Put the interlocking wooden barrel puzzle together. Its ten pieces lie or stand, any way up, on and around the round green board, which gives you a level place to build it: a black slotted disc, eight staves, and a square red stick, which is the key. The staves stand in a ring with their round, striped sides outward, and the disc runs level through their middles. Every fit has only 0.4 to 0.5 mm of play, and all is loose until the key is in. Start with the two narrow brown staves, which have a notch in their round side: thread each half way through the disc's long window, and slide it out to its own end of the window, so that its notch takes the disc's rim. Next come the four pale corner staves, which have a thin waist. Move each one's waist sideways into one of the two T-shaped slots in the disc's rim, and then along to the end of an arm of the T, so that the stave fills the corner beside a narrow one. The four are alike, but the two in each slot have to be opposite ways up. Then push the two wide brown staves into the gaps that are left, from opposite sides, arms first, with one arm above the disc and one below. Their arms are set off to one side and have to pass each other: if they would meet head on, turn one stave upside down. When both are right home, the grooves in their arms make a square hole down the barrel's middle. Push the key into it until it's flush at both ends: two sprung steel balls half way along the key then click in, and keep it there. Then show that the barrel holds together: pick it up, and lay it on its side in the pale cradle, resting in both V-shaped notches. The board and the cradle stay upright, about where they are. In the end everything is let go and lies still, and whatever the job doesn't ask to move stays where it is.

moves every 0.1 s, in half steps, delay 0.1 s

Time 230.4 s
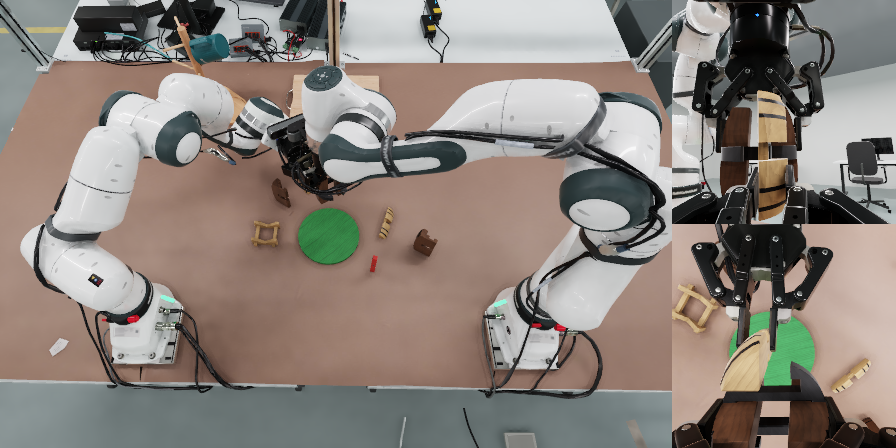C563 R490714388501600499587499549083e592614336 L481716395541468415410500456024e397659392

R496498506 L504502494
R494496506 L504500496
R494496508 L504500496
R494496508 L504500496
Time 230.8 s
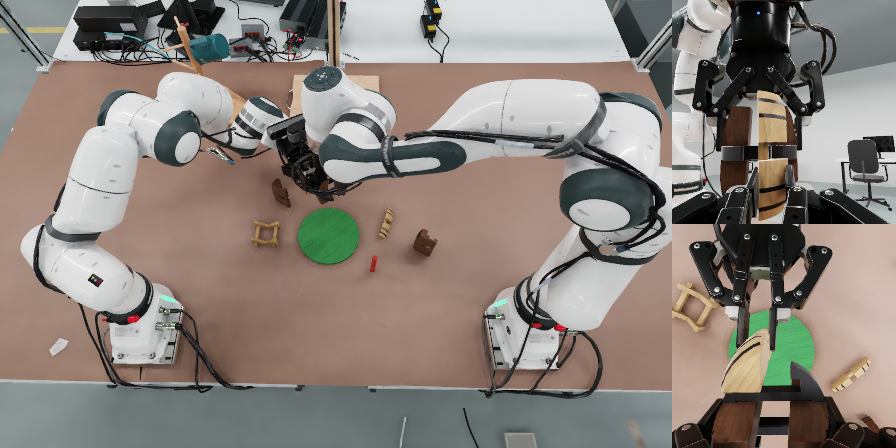C563 R490714388502600499587499549083e592614336 L481716395542470415410500456024e397658392

R494498508 L504500496
R494498508 L504500496
R494496508 L504500496
R494496508 L504500496
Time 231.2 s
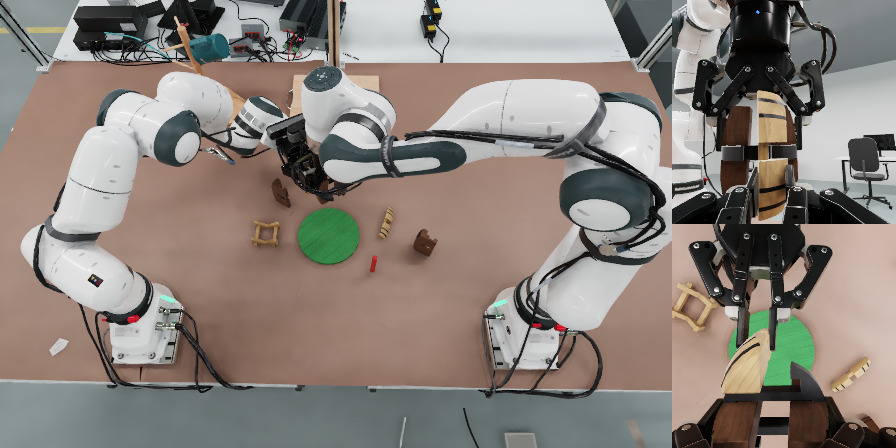C563 R490714388502600499587499549083e592614336 L481716395542470415411500455024e397657391

R494496508 L504500496
R494498508 L504500496
R494496508 L504502498498498498490
R496496508 L502502500
R496496508 L502504502
R496498508 L500504504498498496490
R496498508 L500504504
R496498508 L500504504
